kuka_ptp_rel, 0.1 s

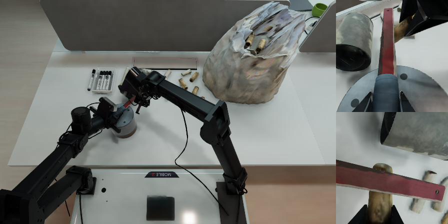R joints 52 123 118 -58 14 -21, 356 79 136, 43 19 -88, 86 -38 34, 23. L joints -10 49 21 2 25 16, 280 182 134, 72 -56 -41, -63 -78 -3, 26. Camera -158 -18 879, 51 -1 -86, 0 -100 1

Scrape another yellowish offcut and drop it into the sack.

R: PTP_REL {A1 -0.03, A2 -0.69, A3 -0.47, A4 -0.22, A5 -0.02, A6 -0.03}
R: GRIP(0.0)
L: PTP_REL {A1 -0.07, A2 0.01, A3 -0.01, A4 0.05, A5 -0.05, A6 -0.04}
L: GRIP(0.0)
